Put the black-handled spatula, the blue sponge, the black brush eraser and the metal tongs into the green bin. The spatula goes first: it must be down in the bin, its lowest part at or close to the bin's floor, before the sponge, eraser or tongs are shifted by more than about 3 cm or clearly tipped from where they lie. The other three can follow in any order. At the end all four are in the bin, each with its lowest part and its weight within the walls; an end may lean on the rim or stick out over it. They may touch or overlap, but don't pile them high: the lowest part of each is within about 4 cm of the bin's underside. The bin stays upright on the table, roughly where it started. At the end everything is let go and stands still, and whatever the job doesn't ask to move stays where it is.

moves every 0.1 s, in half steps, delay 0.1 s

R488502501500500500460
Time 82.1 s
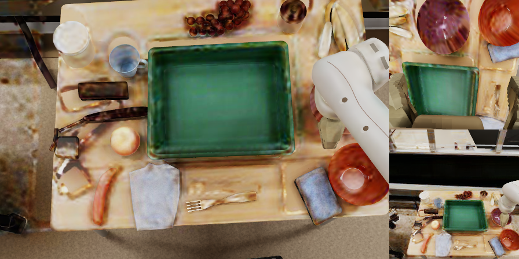C574 R569782344509598518505518402155e581681249

R476504501500498500460
R468506502500498500460
R472504502500498500460
R470504502498498500460
R468504502498498500460
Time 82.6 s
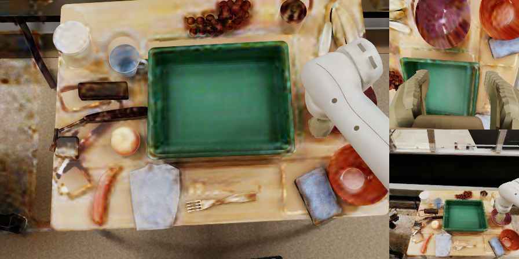C574 R564783344508598518506517402085e580681250

R466506502500496500463
R468506502500496500478
R470504502500498500492
R470504502
R468506502498498500500
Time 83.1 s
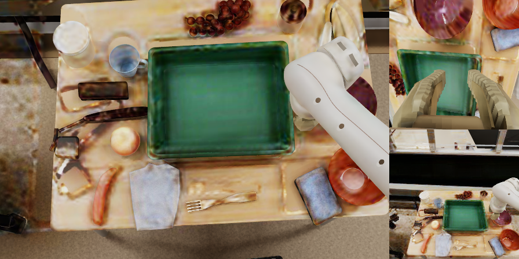C574 R557784345508598517507517402041e579681253

R466506502
R466506500498496500500
R470506500
R470506500
R468506500500498500500
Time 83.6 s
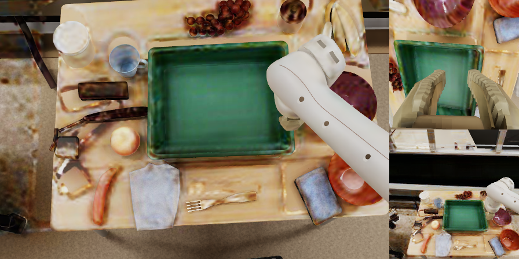C574 R550786345508598516508516402041e577681256

R468506502500496502500
R468506502
R470506500498498500500
R468506500
R466508502498496500500
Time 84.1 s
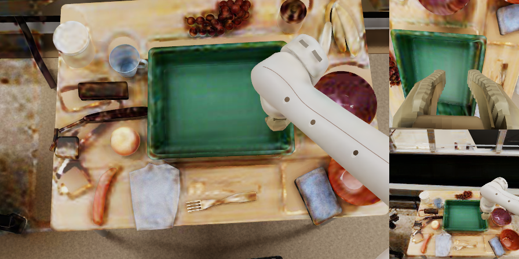C574 R543787345507598516510515402041e575681259

R466508500
R468508500
R470506500498496500500
R470506500
R468508500
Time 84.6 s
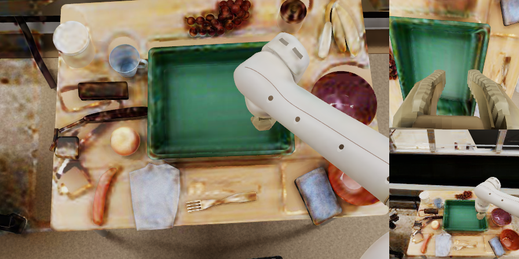C574 R536788346507599515512514402041e573682262

R468508500498496500500
R466508500
R470506500
R470506500498498502500
R468508500498496502500
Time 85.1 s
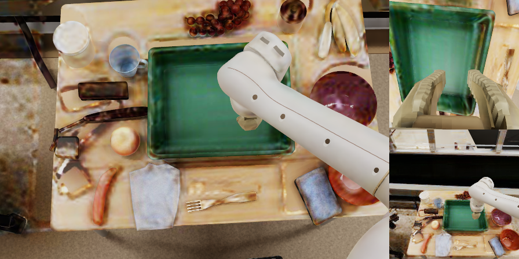C574 R528790346506599514514513402041e571682267

R466508500
R466506500
R470506500498496500500
R470506500
R468506500
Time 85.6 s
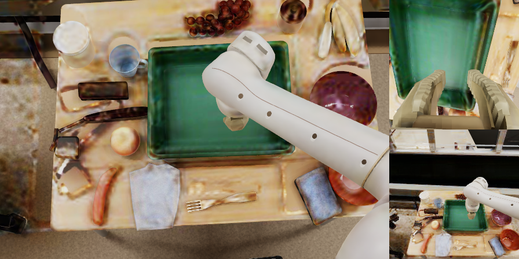C574 R521791346505599513515512402041e569683270

R466506502500498500500
R468508500498496500500
R470508498
R470506500498496500500
R468506500
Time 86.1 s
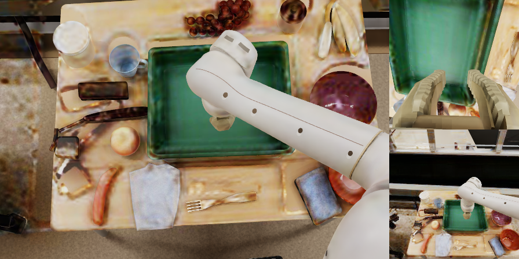C574 R514793346505599512518511402041e566685275

R466506502
R466506502498496502500
R470506500
R470504500
R468504500
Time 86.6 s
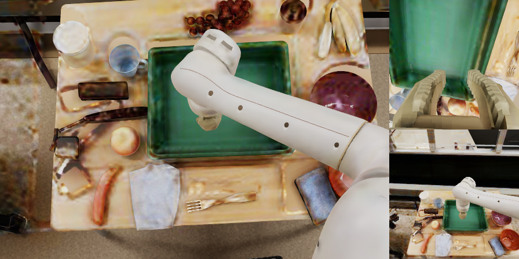C574 R507794346504599511519511402041e563686279

R468506502498496500500
R468506502
R470506502
R470506500500498500500
R468506500498496500500
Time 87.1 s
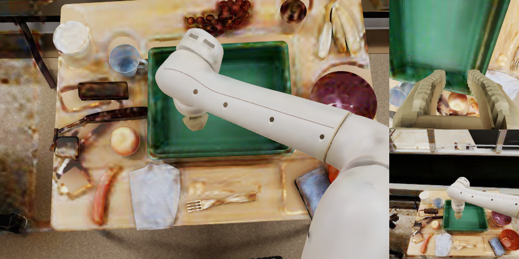C574 R500795347504599511521510403041e560687283

R466506500
R466506502498496502500
R470506502
R470506500
R470504500
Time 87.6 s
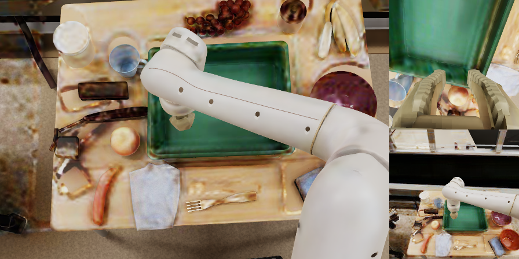C574 R493797347503600510523509403041e556689287

R468504502500496500500
R468506502
R468506500498496500500
R470504500
R468506502
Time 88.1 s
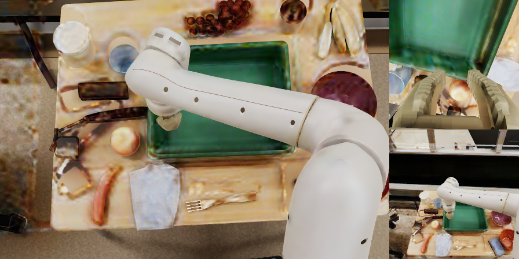C574 R486798347503600509525508404041e553690291

R468506500498498502500
R468506500
R472506500498496500500
R470506500
R470506502
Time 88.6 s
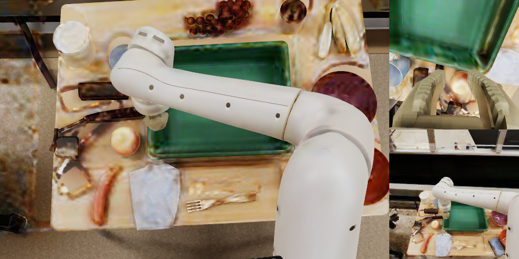C574 R479799347502600508527507404041e548692295

R470506502498498500500
R470506502
R472506500498498500500
R472508500
R472508502500498500500
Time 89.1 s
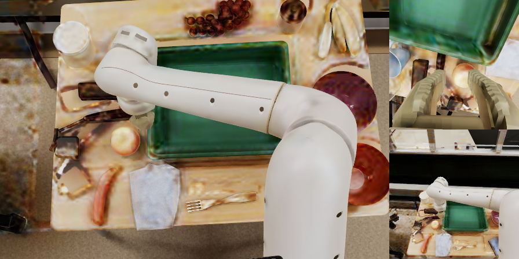C574 R472800348502600507529506404041e544694299

R470508502500496500500
R470506502
R474506500498498500500
R474506500
R472508502498498500500
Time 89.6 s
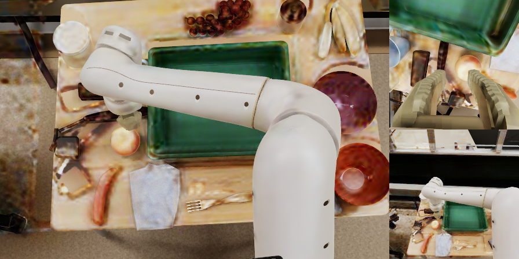C574 R465802348501600506531506405041e539696302

R470508502
R470508500498498500500
R474506500
R474508502498498500500
R472508502
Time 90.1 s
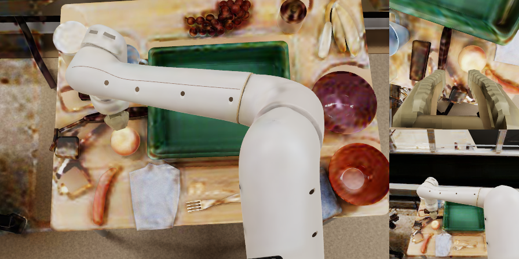C574 R458803348501600505532504405041e534698305

R470510500500496500500
R470508500
R472508502
R472510502498498500500
R474512500
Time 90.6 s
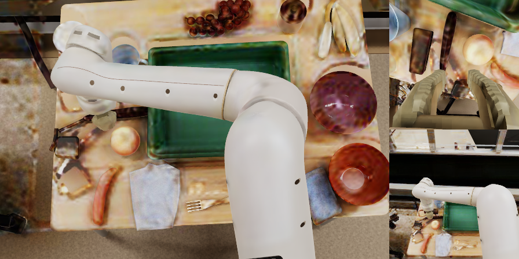C574 R451805349501600505534504406041e528700308

R472512500
R472512500498498500500
R474510500
R476512501
R474516502500498500500
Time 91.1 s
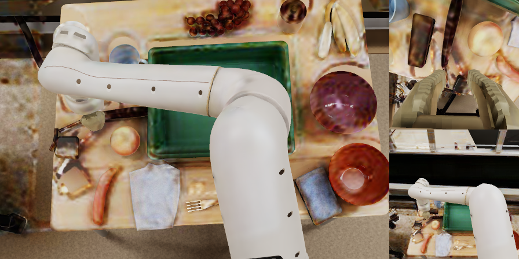C574 R444807349500600503536503407041e523703311

R474518502
R474516500
R476516501498498500500
R480518501
R486518501e482504507
